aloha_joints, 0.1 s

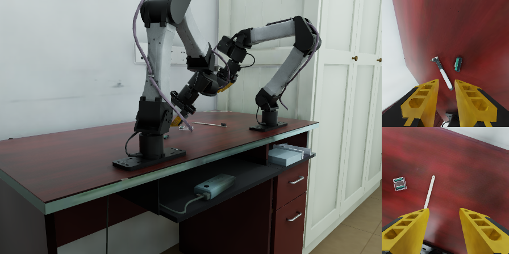R joints 4 54 47 -56 -8 -14, 223 -270 148, 44 17 -88, 35 -94 -1, 52. L joints -76 98 58 -65 -36 -21, 151 107 64, 53 33 -78, -68 -39 -62, 27. Camera -597 810 232, 66 -72 -18, -74 -68 0
[-1.331, 1.709, 1.018, -1.127, -0.622, -0.367, 0.29, 0.065, 0.941, 0.823, -0.978, -0.137, -0.253, 0.55]

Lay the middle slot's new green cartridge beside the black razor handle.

[-1.100, 1.521, 1.180, -1.248, -0.274, -0.037, 0.32, 0.065, 0.941, 0.823, -0.978, -0.137, -0.253, 0.55]
